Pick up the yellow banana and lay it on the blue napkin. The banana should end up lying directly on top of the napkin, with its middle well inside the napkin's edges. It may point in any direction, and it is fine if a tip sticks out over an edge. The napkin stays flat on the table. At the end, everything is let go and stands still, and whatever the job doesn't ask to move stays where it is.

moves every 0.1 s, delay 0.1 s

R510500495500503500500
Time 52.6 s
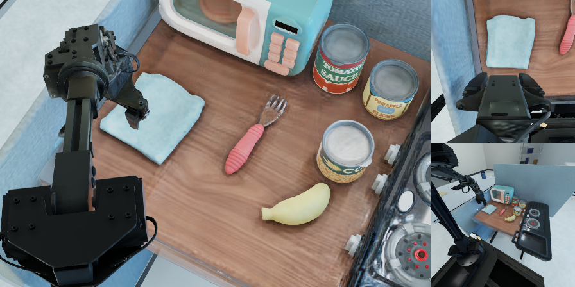C565 R468700356505600507412501548052

R520501491499507501500
R535500485499512502500
R547499482500517502500
R555498478500519502500
R557499476499519502500
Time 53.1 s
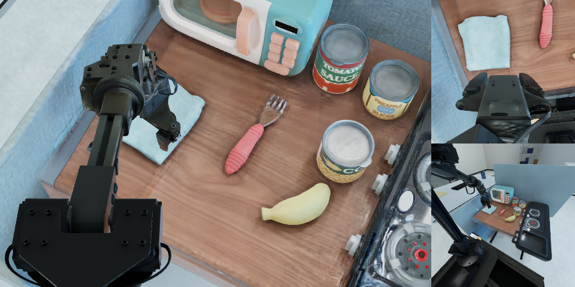C565 R480701349503600504422500562052

R558499476499520502500
R559500476500520502500
R559502475499520502500
R558504474499521502500
R553511475499514501500
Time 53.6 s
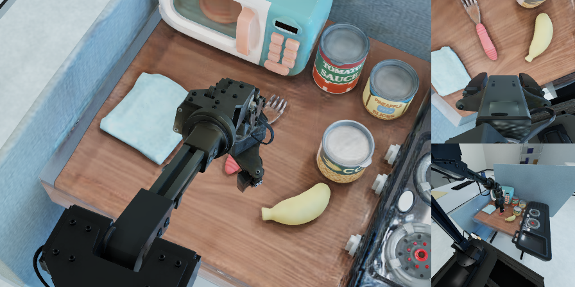C565 R507701338500600502445498583052

R549519476499508500500
R533522484499504500500
R519524488498503501500
R509516493
R503508497
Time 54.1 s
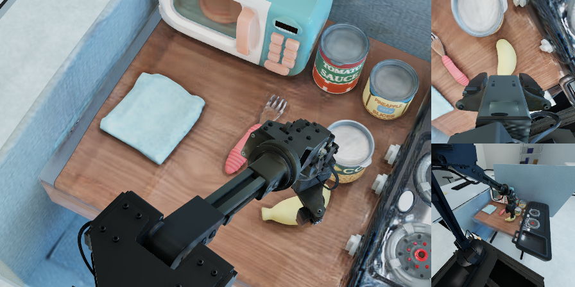C565 R523708331501600503453498588052

R501503499
R501502499
R501503499
R501503499
R501502499
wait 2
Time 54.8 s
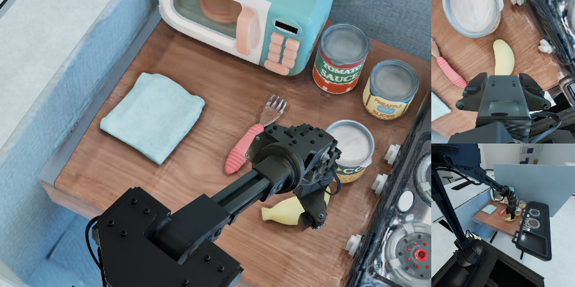C565 R524709330501600502454498589052

hold
R503507501
R504513501
R506520502
R507523503
R505520502
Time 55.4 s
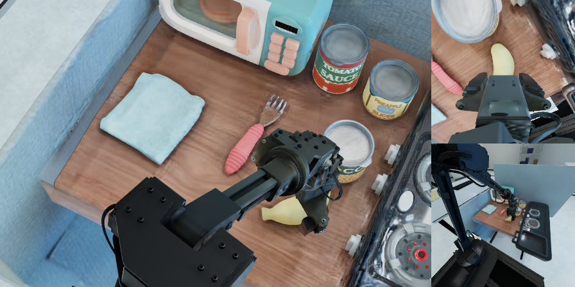C565 R525715331500600502453499588052

R504516502
R503507503500500500494
R502502502500500500494
R501499501501500500488
R501499501500500500488
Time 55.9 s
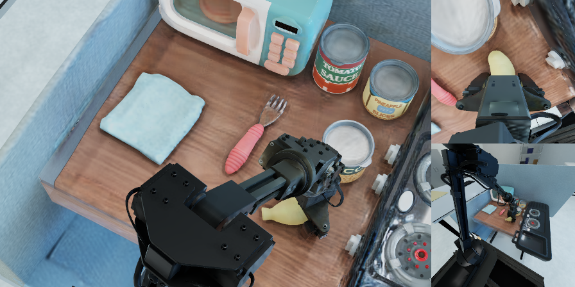C565 R526720331499600501453499589045

R501499501500500499488
R501499501500500499488
R501499501500500500488
R500499501500500500488
R500500500500500500494
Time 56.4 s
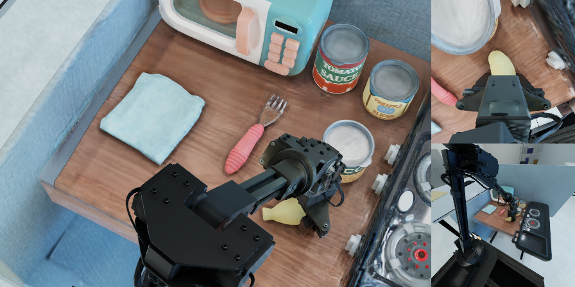C565 R527720331499600501453499588035

R500501500500500500494
R499488501500500500494
R498476501500500500504
R495461504
R493448509
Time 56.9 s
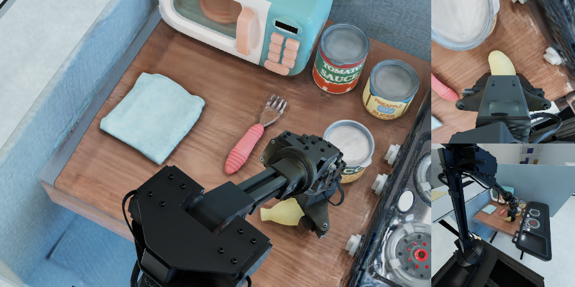C565 R526717330497600498454500589034

R489449512503500498500
R484456514503499498500
R488474510
R495488505
R498496501
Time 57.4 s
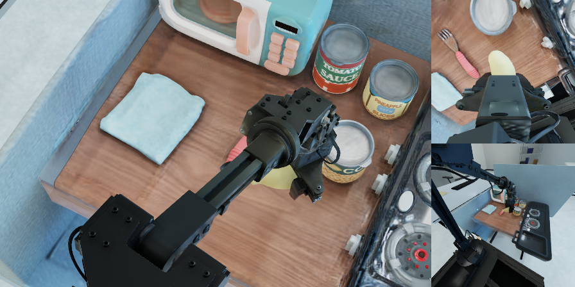C565 R522699335498600501453498588034

R499497500
R499497500
R498497501
R499497500
hold
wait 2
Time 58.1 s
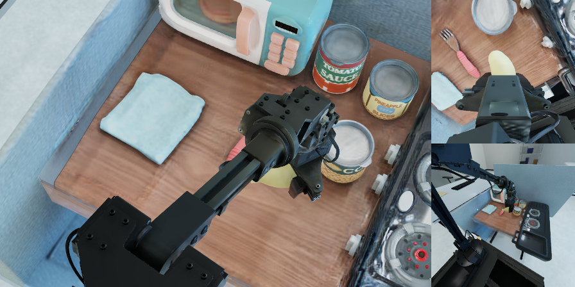C565 R521698335499600501453498588034

hold
R490501507
R480502513
R465503524
R455505531
R448508536499496500500
R444510538499496500500
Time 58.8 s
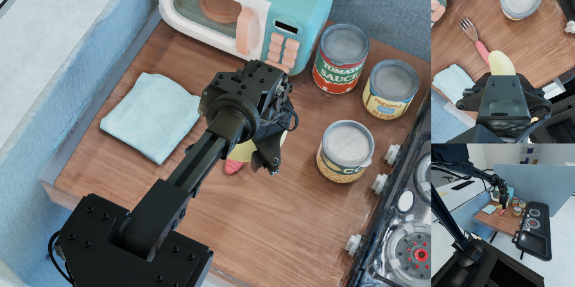C565 R508697345499600503457497590034

R443517536498496500500
R444520535498496500500
R451530531498496500500
R457540526498497500500
R473541515
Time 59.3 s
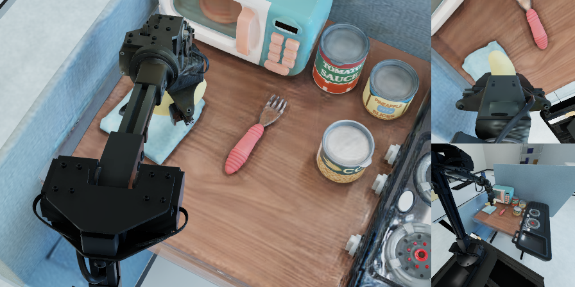C565 R484705362498600502455497589034

R484537508
R493526504
R498519502
R499512501
R500507501
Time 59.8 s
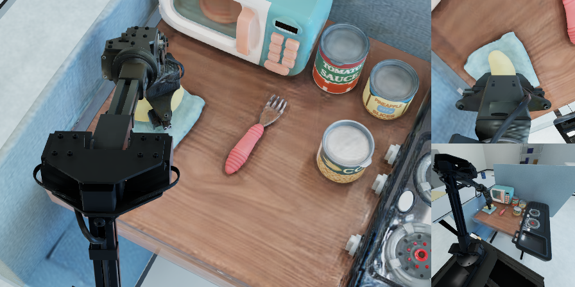C565 R478716365498600501454498589034

R500504501
R500504501
R500504501
R500504501
R500502500
hold
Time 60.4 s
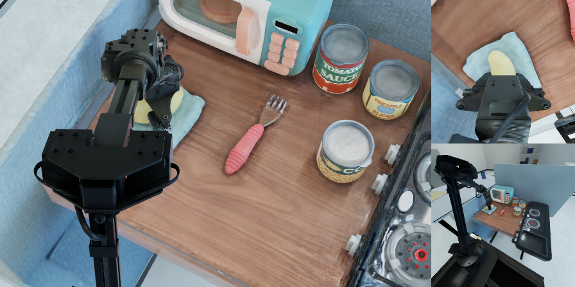C565 R478718365498600501454499589034

hold
hold
R501501500500500500518
R500501500500500500518
R500500500500500500511
hold
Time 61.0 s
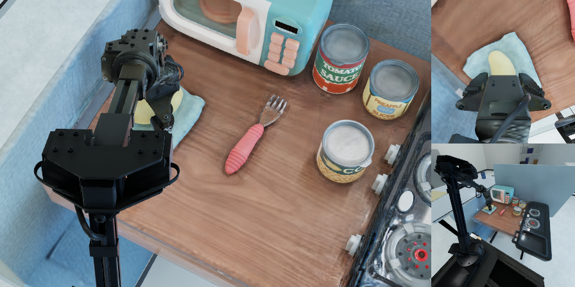C565 R478718365498600501454499589050

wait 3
R500490500
R501480500
R500466500
R500455501
R500451503
